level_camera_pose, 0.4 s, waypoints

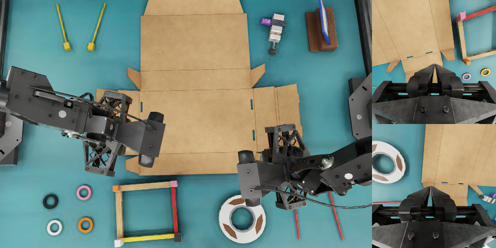R 161 696 70, -28 94 18, -14 -22 96, 0. L -131 689 112, 18 98 0, -20 4 -98, 0. Camera 766, 0 98 21, 100 0 0
R540674267472594518486478596000 L467672278518598500480504402000

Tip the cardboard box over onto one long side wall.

R526678261465581547497450586000 L475673291500598481453483414000
